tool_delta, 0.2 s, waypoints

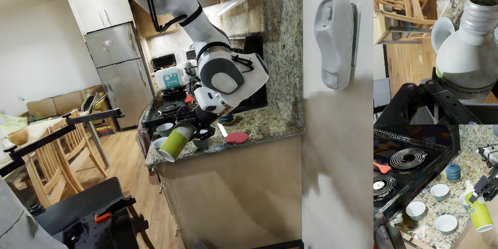R -85 294 630, -75 57 34, 58 81 -9, 64. Camera 393, -9 38 92, 97 23 0

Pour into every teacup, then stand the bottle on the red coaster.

R516494492483524466460
